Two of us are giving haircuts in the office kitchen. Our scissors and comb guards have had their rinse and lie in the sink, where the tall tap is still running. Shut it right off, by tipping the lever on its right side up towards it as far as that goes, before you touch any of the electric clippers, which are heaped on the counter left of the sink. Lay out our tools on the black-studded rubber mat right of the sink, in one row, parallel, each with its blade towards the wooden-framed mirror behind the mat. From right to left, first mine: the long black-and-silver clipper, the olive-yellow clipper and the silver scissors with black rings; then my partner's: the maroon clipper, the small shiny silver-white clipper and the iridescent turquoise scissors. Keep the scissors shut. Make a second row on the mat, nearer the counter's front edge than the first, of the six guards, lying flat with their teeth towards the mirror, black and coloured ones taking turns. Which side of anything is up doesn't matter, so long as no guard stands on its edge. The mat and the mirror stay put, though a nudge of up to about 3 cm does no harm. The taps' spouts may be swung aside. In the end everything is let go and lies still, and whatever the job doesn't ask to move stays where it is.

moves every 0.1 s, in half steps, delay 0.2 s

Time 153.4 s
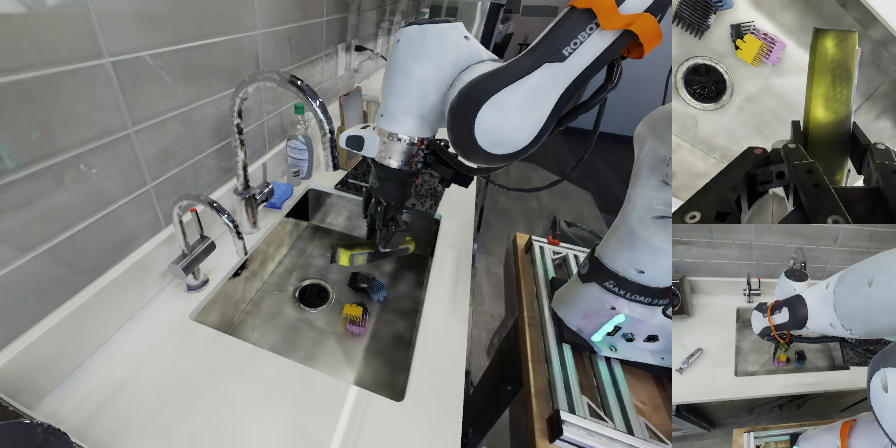C537 R522598360492600496528498404036e619461351

R496504501
R496504501
R494504500
R494504500
R494502500
R493500501
R493500501
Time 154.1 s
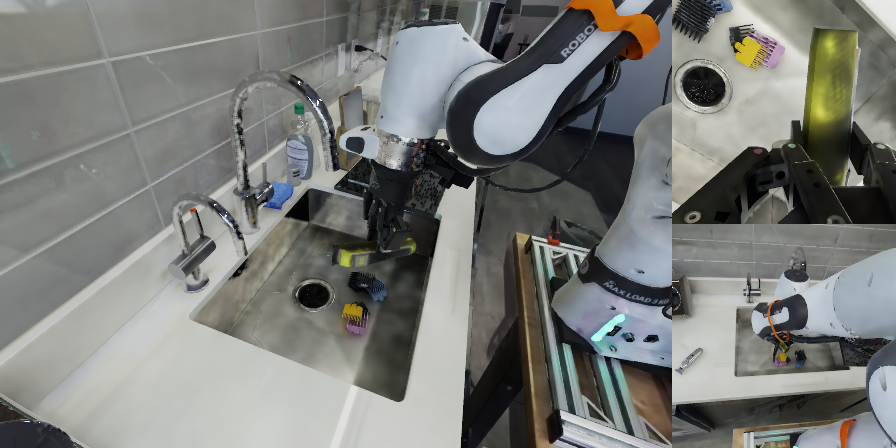C537 R522599360493600496528498404036e618461351

R494500500
hold
hold
hold
hold
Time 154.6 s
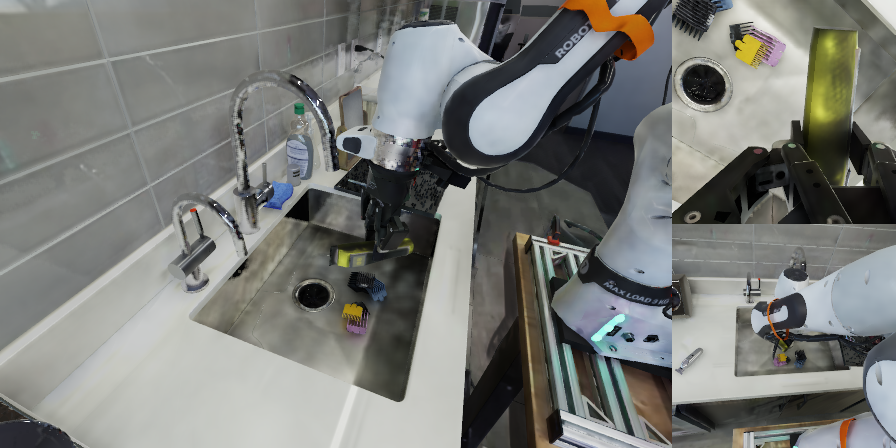C537 R521599360493600496528498404036e617461351

hold
R512502527500504500490
R523504556500506500490
R528504567500508500490
R536506581500508500490
R541508583500508500490
R545508587500510500490
R537506567501508501490
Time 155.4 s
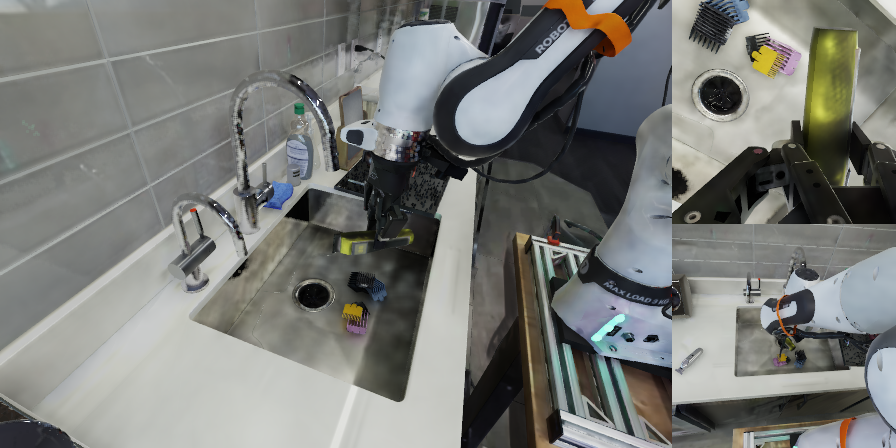C537 R524600372493600496523498403036e617461353

R538506569501508501490
R539506570501506501490
R542508582501508501490
R537506567503506503490
R535508572503506503490
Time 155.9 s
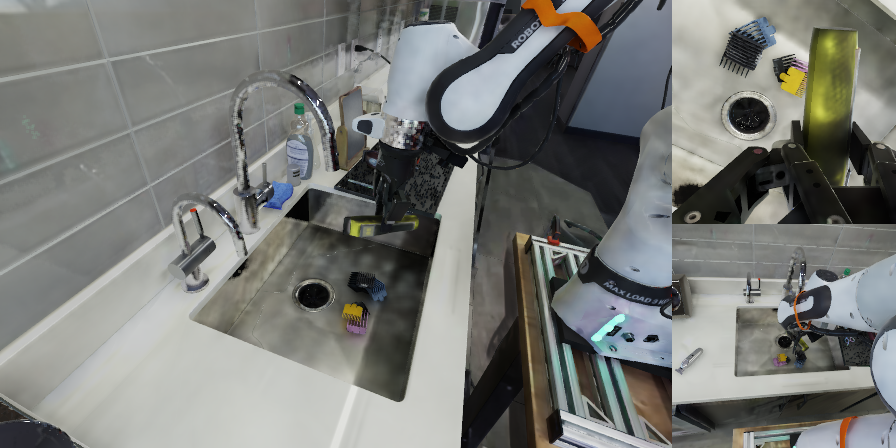C537 R529601384494600496517497402036e618461355

R535510574504506502490
R538510583504508502490
R531510570504506502490
R528510576504506502490
R525508581504506502490
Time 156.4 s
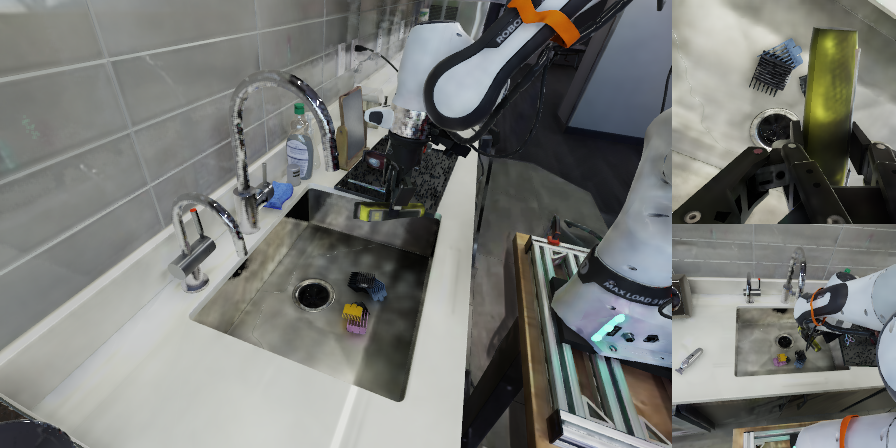C537 R535601398493600496511497401036e618461357

R526508594504508502490
R521508580504506502490
R521508583504506502490
R521508583504506502490
R523508591504508502490
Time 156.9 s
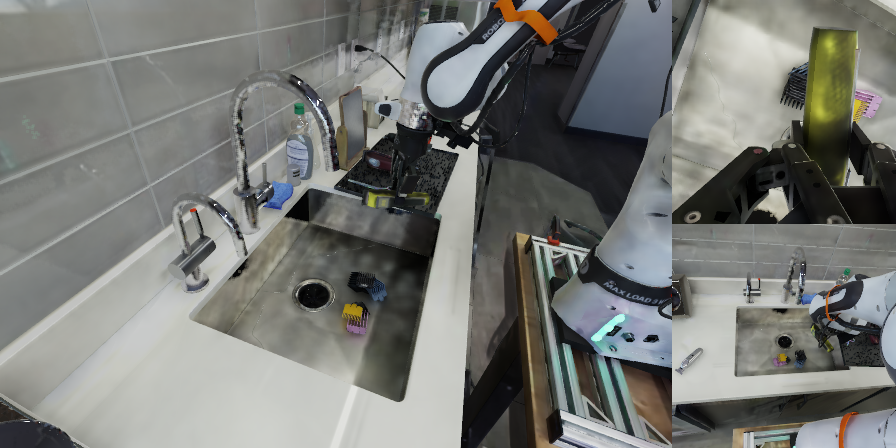C537 R541602412493600497506497400036e617462360

R518506577503506503490
R518508580503508503490
R521506583501508501490
R523506591503508500490
R520506575503506500490
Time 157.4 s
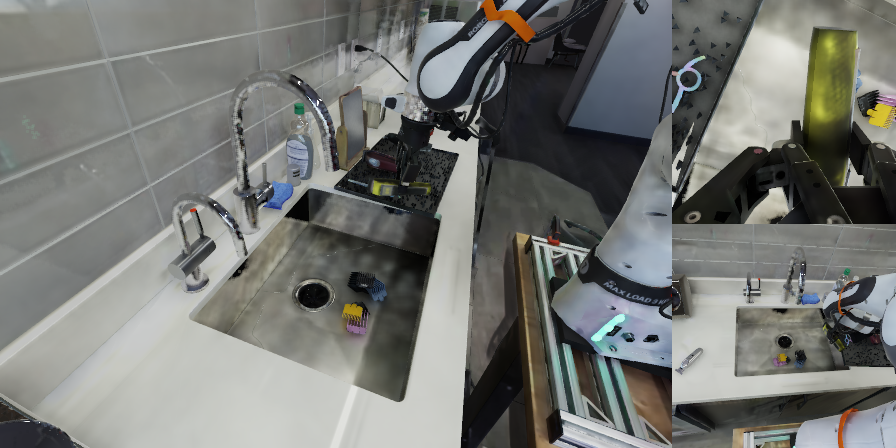C537 R545603426492600498501498400036e615463364

R521506580500508500490
R521506580500508500490
R525504590500510500490
R520504575500506500490
R522506578500506500490
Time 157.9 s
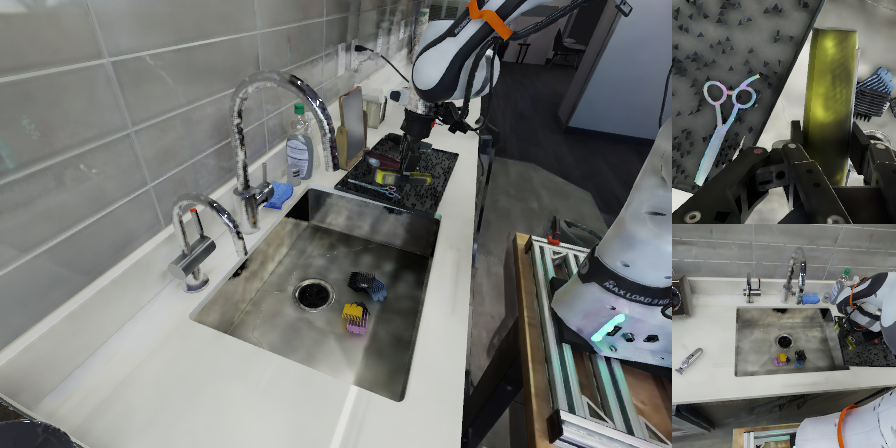C537 R550603441491600500495499400036e612465369

R521506583500508500490
R523504591501508499490
R520504575501506499490
R519506578501508499490
R518506582499508499490
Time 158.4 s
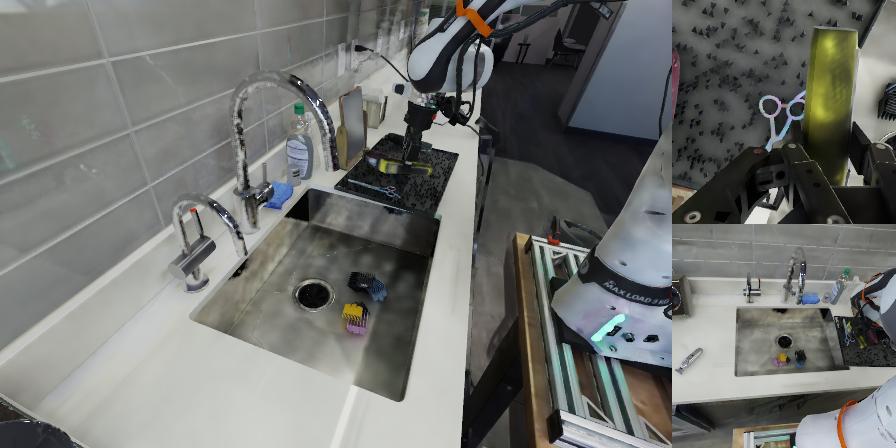C537 R554603455491600501489500401036e608467374

R521506594499510499490
R518504580500506500490
R518506585501506499490
R516506587501508499490
R518506594500508500490
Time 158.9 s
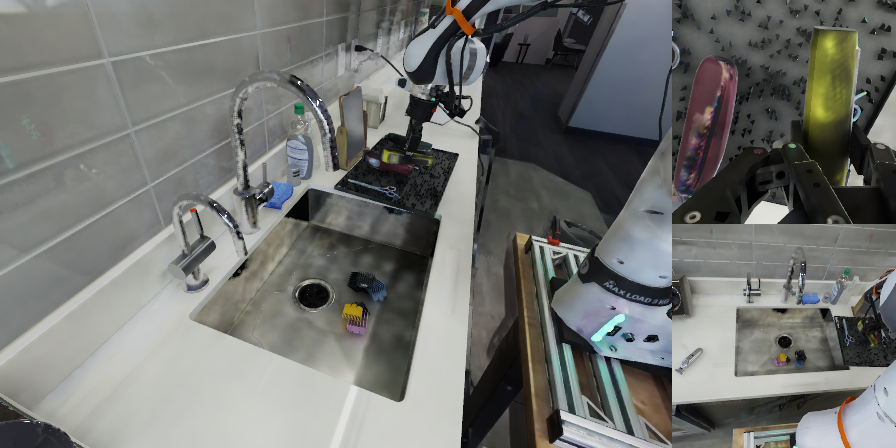C537 R558603469491600501483500401036e604471381

R514506578500506500490
R515508582499508499490
R515508588500508497490
R513506598501510499490
R511506581501506499490
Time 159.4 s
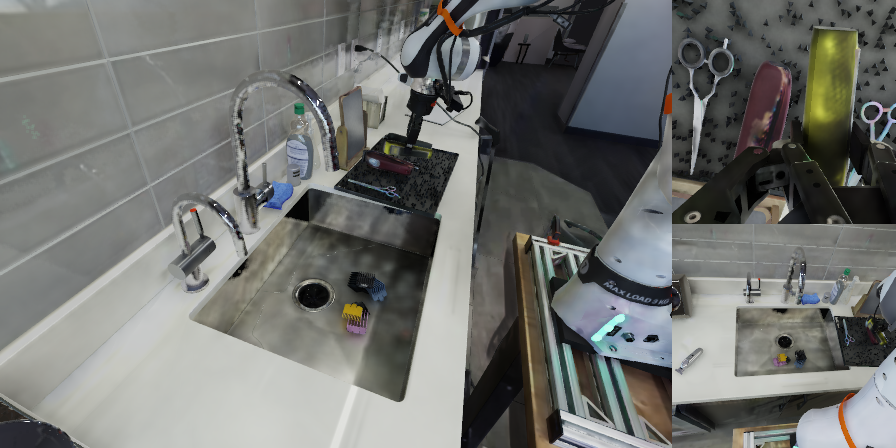C537 R560603483490600502478499402036e601476388

R512508585501506499490
R511508589499508499490
R511506601500510500490
R510508582500508500490
R509508588501508499490
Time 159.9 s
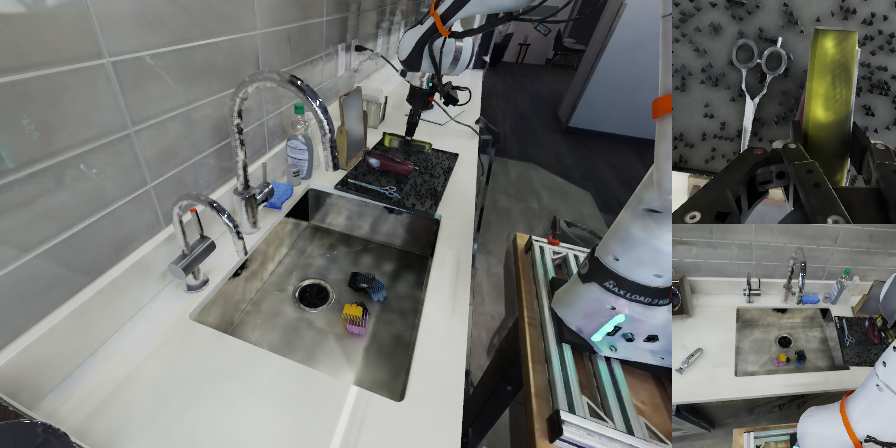C537 R563603498490599502473500404036e599482395

R508510589500508497490
R508508601501510499490
R505508584501508499490
R507514588501510499490
R506520591499512499490
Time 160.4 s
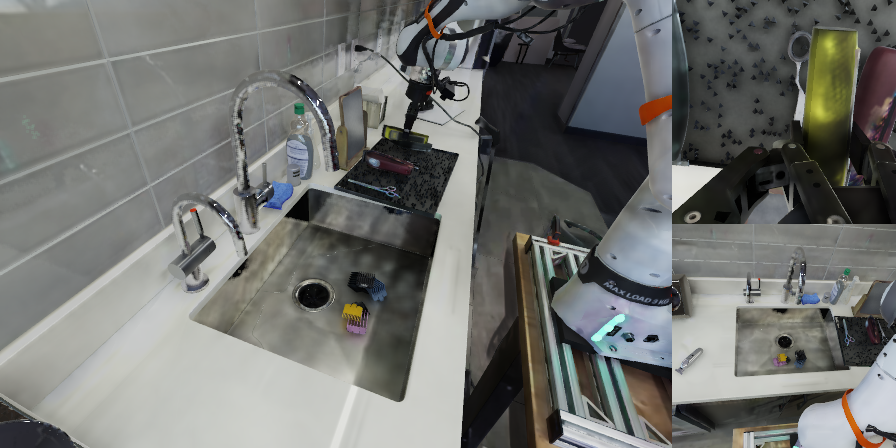C537 R565603513490599503469500405036e597490404

R506522599499514499490
R504550588500512500490
R501576574501510499490
R496570548501508499490
R495576530500508497490
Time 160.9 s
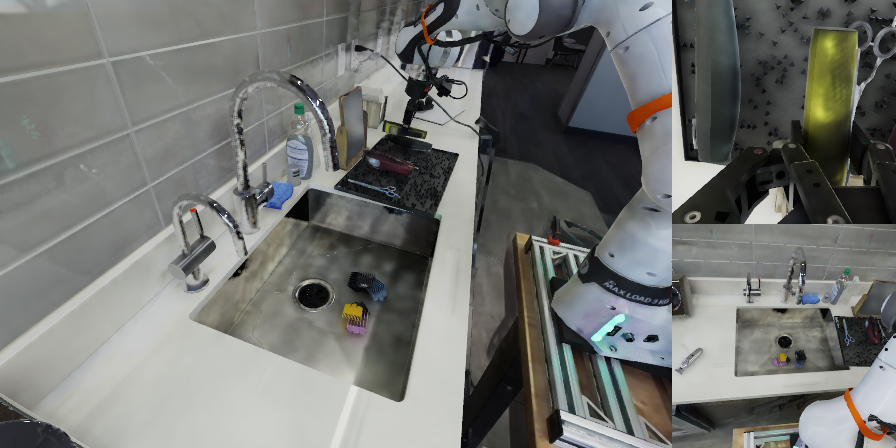C537 R567607528490599504465500406036e597503413

R492576521501506499490
R493564518503506500490
R494552517503506500490
R497540517504506502490
R498530516504506502490
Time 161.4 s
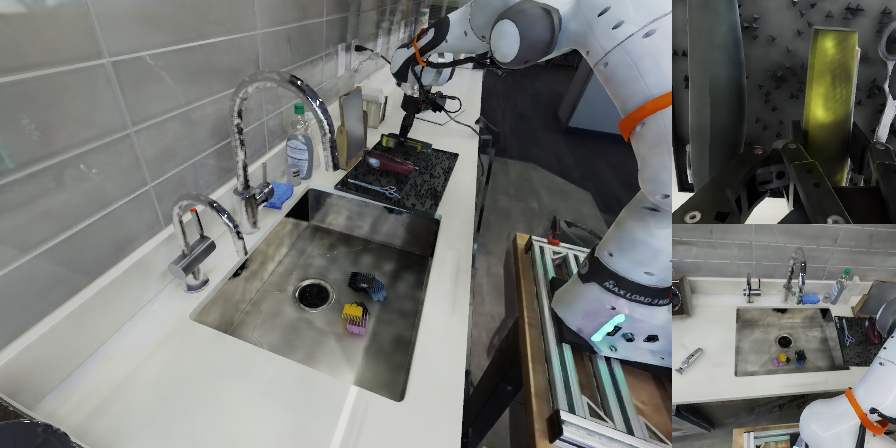C537 R567620529491600502464498407036e597512418

R498520516506506500490
R500512514506506500490
R498508513506504500514
R498506513503504500512
R498506513503504500512
